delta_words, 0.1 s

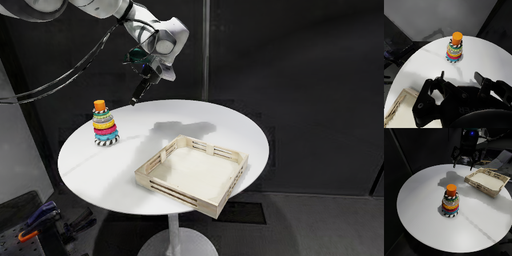R -233 331 847, -58 81 4, 8 1 100, 88. Camera 528, 0 48 88, 100 1 0

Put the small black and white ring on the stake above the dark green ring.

R left 1 away 1 tipaway 0
